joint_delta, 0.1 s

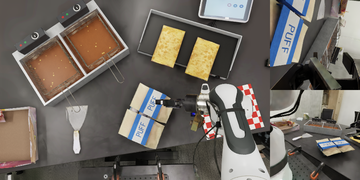R joints -59 32 30 -114 42 104 -58, 516 -70 195, 8 90 -42, -12 43 90, 50. Camera 451 -1 1072, 13 5 -99, 1 -100 -5

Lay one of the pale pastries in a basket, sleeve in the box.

R480556466547477430515499
